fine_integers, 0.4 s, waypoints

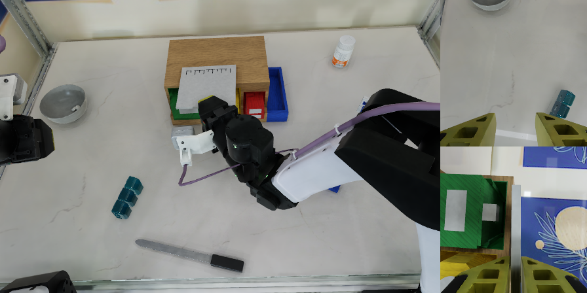R 379 67 134, 88 47 -6, 4 6 100, 6. L 238 342 211, 49 8 -87, 15 -99 0, 29. Camera -41 14 619, 54 4 -84, -1 -100 -5
37948,6741,13381,9468,16229,14956,590,23771,34154,21081,-29840,-2267,-7986,2885

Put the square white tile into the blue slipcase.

34019,6560,19369,9527,15561,15440,0,23770,34153,21081,-29813,-2273,-8008,3000
